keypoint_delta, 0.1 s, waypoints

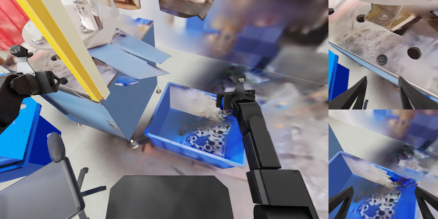R 291 527 384, 7 55 83, 99 -12 0, 99. L -404 396 344, -10 69 71, 99 1 13, 51. Base. Camera 1093, 0 87 50, 100 0 0

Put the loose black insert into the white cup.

L498510507496499499505499500 B500500500
